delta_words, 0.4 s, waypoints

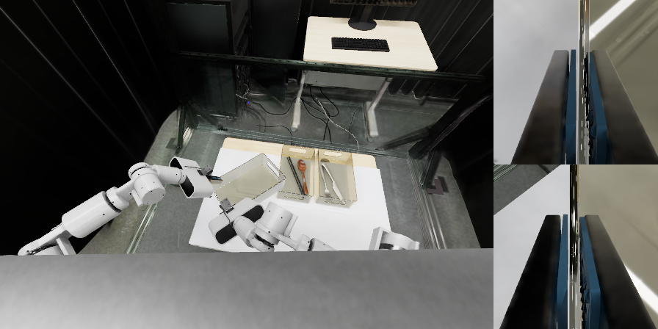R -102 721 307, -39 70 59, 82 -2 57, 3. L -130 723 420, 54 76 36, 56 -1 -83, 3. Base. Camera 887, -2 83 56, 100 3 0

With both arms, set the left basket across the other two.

R right 0 close 3 L right 0 tipaway 0 close 3 B509501477
